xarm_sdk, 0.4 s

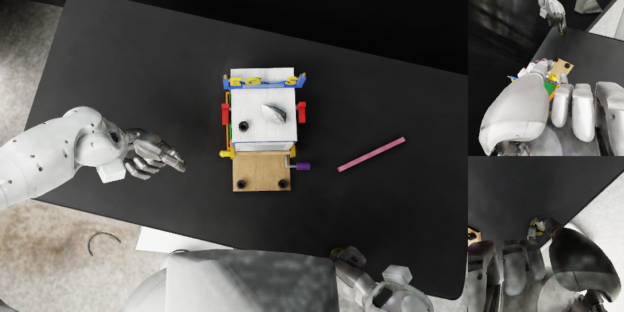R 213 -247 23, 58 -8 -81, -11 -99 2, 9, tips -41 -85 193, -39 -99 192, -24 -78 96, -5 -82 91, 16 -87 80. L 319 186 151, -33 -93 -18, 13 14 -98, 26, tips -45 77 196, -44 111 196, -25 77 99, -5 79 94, 14 83 85. Camera 245 48 1012, 15 4 -99, 24 -97 0
right.set_servo_cartesian([212.8, -246.7, 23.2, 178.5, -35.8, -5.3])
right.set_gripper_position(84)
right.move_thumb(-40.7, -85.3, 193.0)
right.move_index(-39.2, -99.1, 192.2)
right.move_middle(-24.2, -77.7, 96.4)
right.move_ring(-4.6, -81.8, 91.2)
right.move_little(16.1, -87.3, 80.4)
left.set_servo_cartesian([319.1, 186.1, 151.4, -100.4, 4.1, 159.4])
left.set_gripper_position(240)
left.move_thumb(-44.7, 77.0, 196.3)
left.move_index(-43.9, 111.3, 196.1)
left.move_middle(-25.4, 76.8, 99.3)
left.move_ring(-5.3, 79.3, 94.0)
left.move_little(13.6, 82.9, 84.6)

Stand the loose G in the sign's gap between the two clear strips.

right.set_servo_cartesian([212.5, -241.8, 19.5, 178.6, -35.8, -8.5])
right.set_gripper_position(82)
right.move_thumb(-40.8, -85.3, 193.1)
right.move_ring(-4.6, -81.7, 91.3)
left.set_servo_cartesian([319.1, 186.1, 151.4, -100.5, 4.2, 159.5])
left.set_gripper_position(253)
left.move_thumb(-44.7, 77.2, 196.2)
left.move_index(-43.8, 111.2, 196.0)
